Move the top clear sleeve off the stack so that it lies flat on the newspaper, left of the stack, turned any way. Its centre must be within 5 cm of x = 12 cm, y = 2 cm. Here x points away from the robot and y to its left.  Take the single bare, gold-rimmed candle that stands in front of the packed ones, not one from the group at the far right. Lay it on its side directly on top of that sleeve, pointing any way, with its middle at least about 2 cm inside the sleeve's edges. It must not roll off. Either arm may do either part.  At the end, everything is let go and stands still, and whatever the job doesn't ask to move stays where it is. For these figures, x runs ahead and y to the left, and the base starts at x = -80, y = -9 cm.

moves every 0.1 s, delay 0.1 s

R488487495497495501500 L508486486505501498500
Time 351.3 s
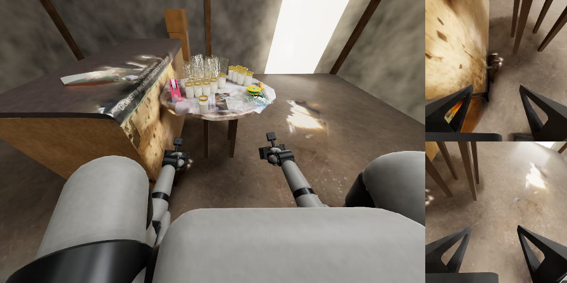C546 R586655386513566574597478502089e578602268 L448661381488570571598519497089e457604262

R477477488494489503500 L516473471509502497500
R470469487494486504500 L518474460510503496500
R473472485493487503500 L516481456508503496500
R472474484492487502500 L516478457509503496500
R471473485493487502500 L518472461511503495500e509503447
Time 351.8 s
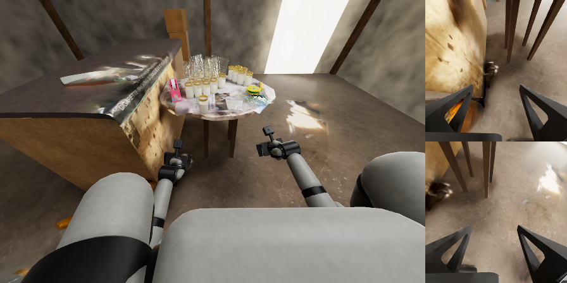C546 R573640380495574567596484525089e585599267 L457644366497555584599514494089e457607242

R472469488494487502500 L517472462510503495500e510500448
R472469487493487501500 L519475460509504495500
R472469487492487501500 L520473461510504495500
R472468488493487501500 L519473461510504495500
R473468488493487500500 L520473461510505495500
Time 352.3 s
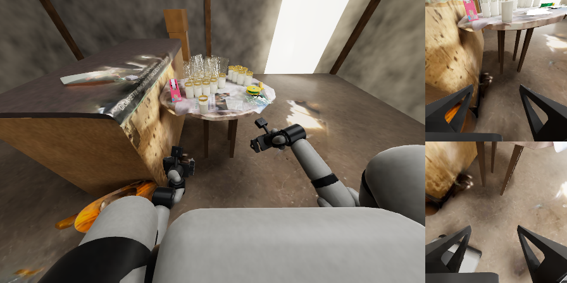C546 R558624374479581555588491547089e592591272 L466627349506536593599508490089e453602221

R472469487493487500500 L519472462510505495500
R472468487493487500500 L519467459510506497500e409424504
R473465486493488499500 L523466454511508494500e449429494
R486474493496493499500 L515484467502504497500
R486474493495493499500e506457511 L513480473502503498500
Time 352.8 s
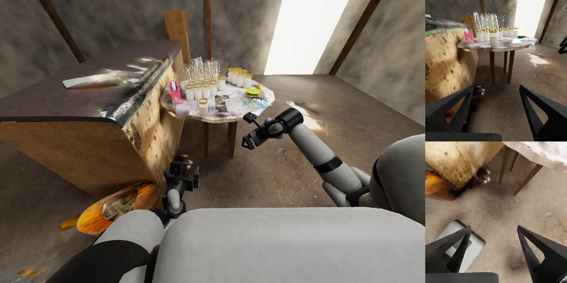C547 R538614366468585542575496566089e592581278 L470620329515518597599503484089e427585211

R480474487492490499500e506450516 L516467470508504496500
R486477493496493499500 L512478477505503497500
R500484502 L505492490
R503499499 L501497499
R502505497
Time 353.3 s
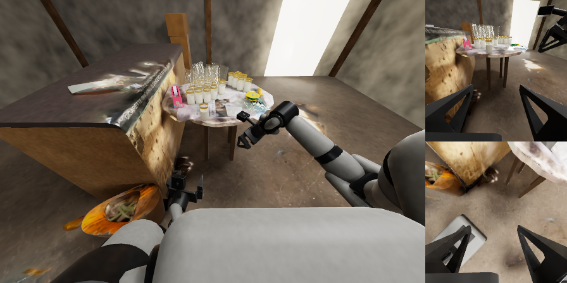C545 R539615366466587535570499572089e598577284 L479621326520510597598500479089e432585211

R502505497
R502504497
R502503498
hold
hold
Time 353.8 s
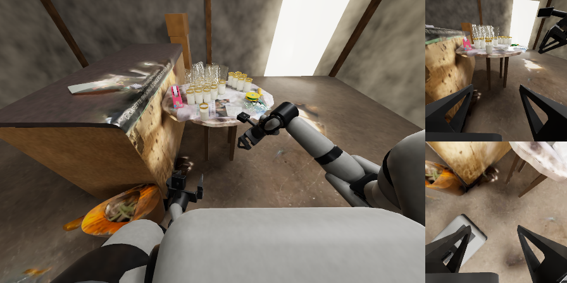C545 R539616366466588534570499571089e598577284 L479621326521510597598501479089e432585211

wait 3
B505500500
B510500500
B514500500
B518500500
R500498500 B519499500
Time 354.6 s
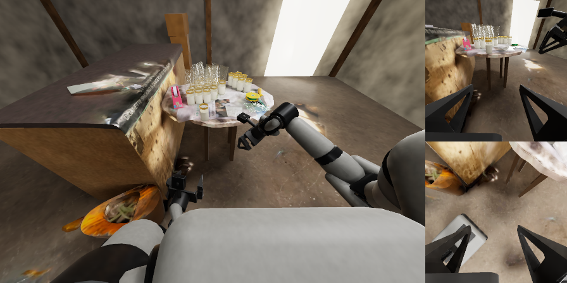C545 R539617367466588534570500571089e598577285 L479621327521510597598501479089e432585212

B520499500
R500498500 B520499500
B520499500
R500498501 B519499500
R500498501 B519499500
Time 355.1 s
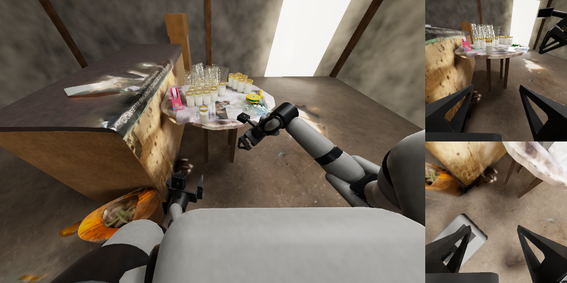C546 R536619365467588534571500571089e594580283 L475623326521510597598501479089e427587212

B519499500
R500498500 B519499500
B520498500
B520498500
B520498500
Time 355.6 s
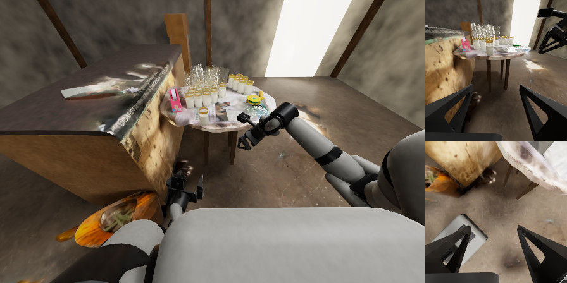C545 R537617367466588534570500572089e596577286 L478620327520510597598501480089e430585212

B519498500
B519498500
B519499500
B519499500
B520499500
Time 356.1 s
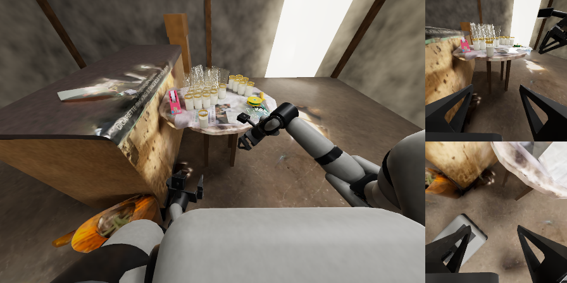C546 R534616362466588533570500572089e593577280 L474620321520510598598501480089e427585206

B520498500
B520498500
B520498500
B519498500
B519499500
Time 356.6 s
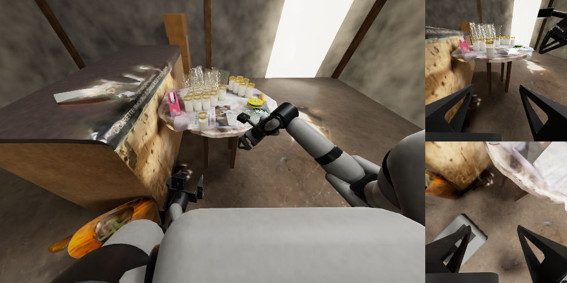C545 R538614367466588533570500572089e597575286 L478618327520510598598501480089e432583212

B519499500
B519499500
B520498500
B520498500
B520498500
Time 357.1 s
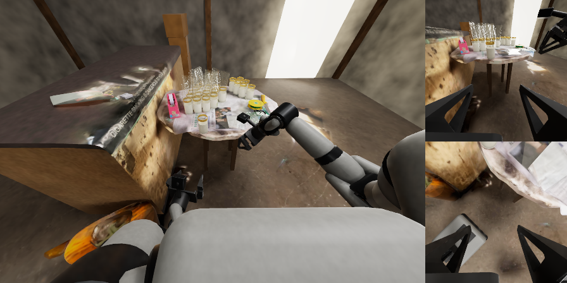C546 R538619366466588534570500571089e596580284 L478623326521510597598501479089e430588212

B519498500
B519499500
B519499500
B519499500
B520498500
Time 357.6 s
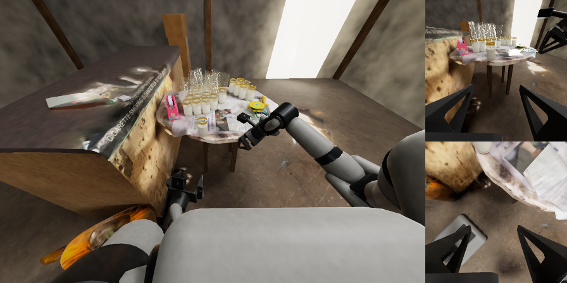C545 R536617366466588534570500571089e595578284 L476621326521510597598501479089e428586212

B520498500
B520498500
B520498500
B519499500
B519499500
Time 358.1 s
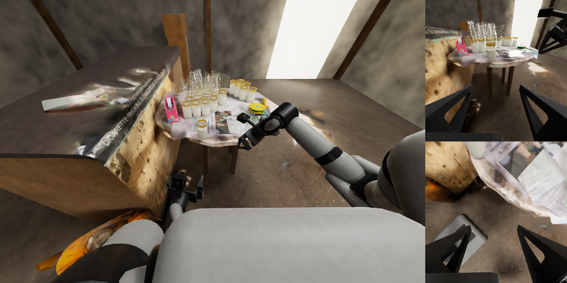C545 R538618363467588534571500571089e596578281 L478622324521510597598501479089e429586210

B519499500
B519498500
B520498500
B520498500
B520498500
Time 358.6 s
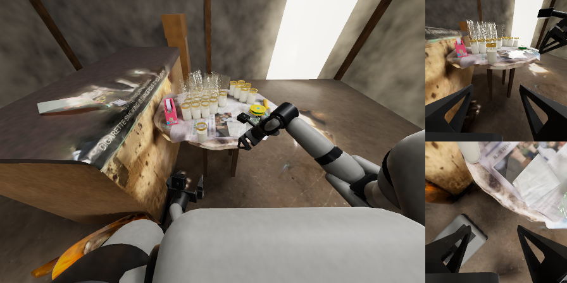C546 R535621367467588534572500570089e592582284 L474625328523510597597501477089e424589215

B519499500
B519499500
B519499500
B519498500
B520498500
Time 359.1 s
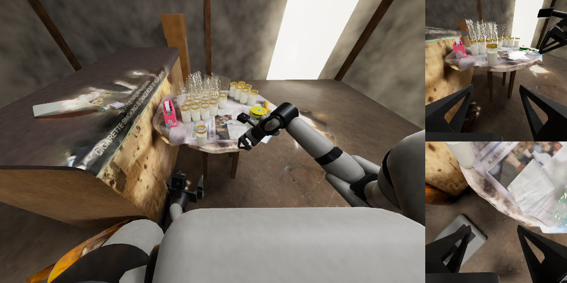C546 R537618367467588534571500571089e595579284 L477622327522510597598501478089e428587213

B520498500
B520498500
B520499500
B519499500
B519499499
